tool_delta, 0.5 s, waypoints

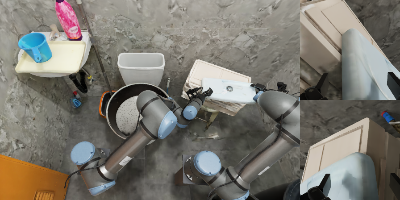R 763 1002 704, -45 51 73, 63 77 -15, 88. L 408 1000 680, 53 34 77, 64 -77 -10, 87. Camera 1666, 1 86 51, 100 -1 0

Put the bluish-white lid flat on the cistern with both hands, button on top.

R500499500500500500424 L500500500500500500428
